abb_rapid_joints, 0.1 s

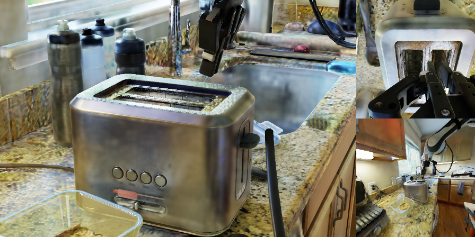R joints -4 -14 -5 -133 5 133 -20, 526 -70 249, 25 4 -97, -13 99 1, 16. Camera 153 630 444, 49 -80 -33, -85 -52 0
MoveAbsJ [-3.6,-13.9,-5.4,-132.9,4.7,133.4,-19.5], vmax, fine, tool0;
g_MoveTo 15.9;

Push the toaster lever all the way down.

MoveAbsJ [-3.9,-29.0,-9.7,-153.4,7.2,146.1,-27.9], vmax, fine, tool0;
g_MoveTo 16.5;
